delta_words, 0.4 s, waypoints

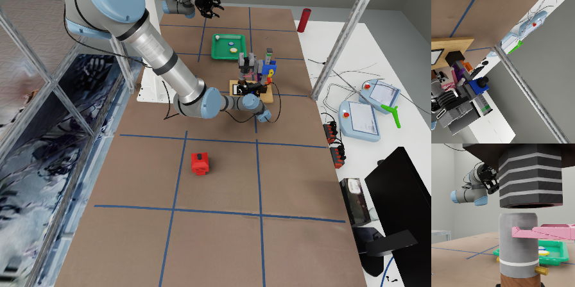R 175 922 1101, -34 2 94, 94 -2 34, 37. L 36 662 1438, 79 13 -60, 55 -58 60, 48. Camera 1005, 1 82 57, 100 -1 0

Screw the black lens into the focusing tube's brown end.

R right 12 up 4 close 37 L right 0 tipaway 0 open 1
